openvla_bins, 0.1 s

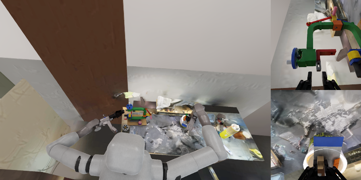R 513 305 1143, 8 56 82, -84 -41 36, 14. L -115 205 1117, 86 -36 36, -4 66 75, 23. Camera 1193, 2 -65 -76

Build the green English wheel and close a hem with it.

128 127 128 129 128 128 0 128 128 128 128 128 128 80
